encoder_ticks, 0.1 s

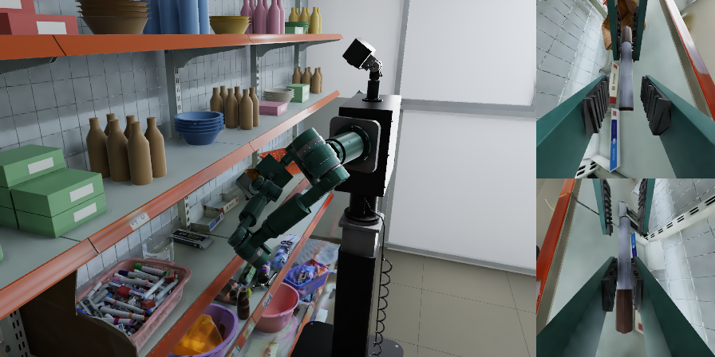R joints 122 -81 -118 -107 -153 -75 129, 423 -74 131, 48 65 -59, 77 0 64, 15. L joints 46 78 -22 -98 -14 51 11, 421 -16 134, 45 -73 -52, -77 -1 -64, 32. Camera -225 1396 779, 35 -87 -34, -93 -37 0
3434,1124,710,829,312,1199,3514,15,2574,2931,1800,929,1890,2628,2178,32

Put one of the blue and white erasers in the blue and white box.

3426,1145,723,812,330,1195,3510,0,2578,2913,1795,898,1888,2648,2176,32
